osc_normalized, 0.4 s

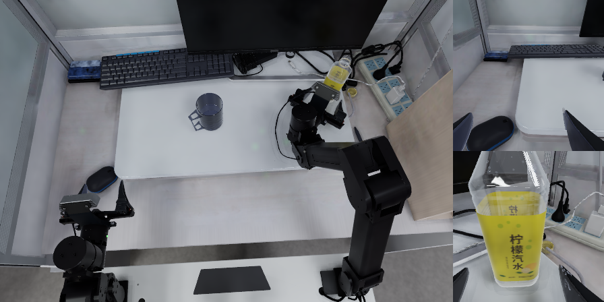R 509 -311 44, 78 -59 -18, -60 -80 -1, 87. L 249 305 95, 99 3 -15, 4 -100 3, 87. Camera 39 3 782, 39 -1 -92, -5 -100 -1

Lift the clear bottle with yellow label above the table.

[0.143, -0.121, -0.006, 0.000, 0.010, 0.007, -0.92, 0.000, 0.000, 0.000, 0.000, 0.000, 0.000, -1.00]
